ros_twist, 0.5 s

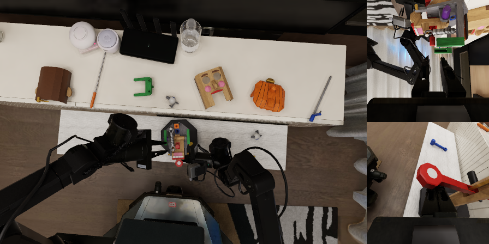R 287 -20 -19, -2 96 -28, 94 11 32, 0. L 338 20 205, 8 -70 -71, 100 9 2, 20. Camera 384 -34 870, 5 1 -100, 8 -100 -1

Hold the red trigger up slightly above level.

right_twist: {linear: {x: 0.000, y: 0.000, z: 0.000}, angular: {x: 0.00, y: 0.00, z: 0.00}}
right_gripper: {position: 0.000}
left_twist: {linear: {x: 0.004, y: 0.009, z: 0.044}, angular: {x: 0.06, y: -0.41, z: -0.36}}
left_gripper: {position: 0.019}
